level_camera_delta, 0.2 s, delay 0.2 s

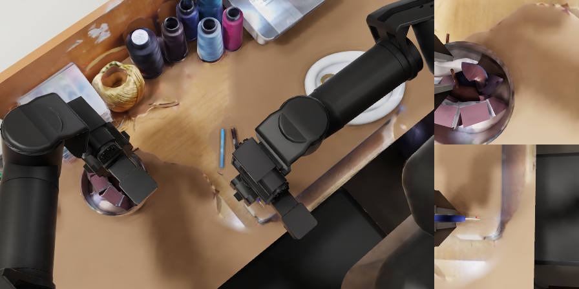R 70 939 161, -1 100 0, -77 -1 -63, 9. L -195 882 206, 0 100 0, -72 0 -70, 27. Camera 965, 0 96 26, 100 0 0

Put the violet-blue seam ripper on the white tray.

R499473503501501499491 L499491500500500500501
